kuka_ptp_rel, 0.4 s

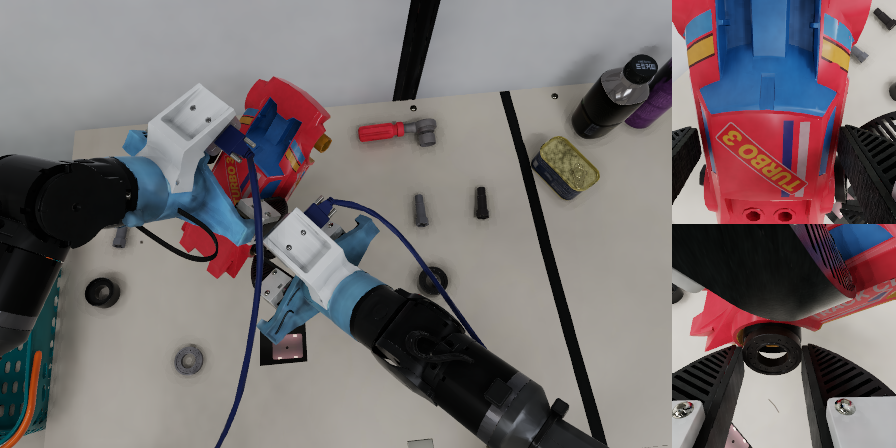R joints 42 86 -60 -3 16 2, 338 12 175, 59 52 -62, 66 -75 0, 39. L joints -26 101 -101 -16 62 26, 411 44 226, 39 -43 -81, -73 -68 0, 94. Camera 169 -44 723, 33 -3 -94, -11 -99 -1

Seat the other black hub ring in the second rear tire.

R: PTP_REL {A1 0.29, A2 0.68, A3 -0.81, A4 -0.84, A5 0.13, A6 0.96}
R: GRIP(25.8)
L: PTP_REL {A1 0.46, A2 0.17, A3 -0.12, A4 -0.28, A5 0.08, A6 0.52}
L: GRIP(54.0)
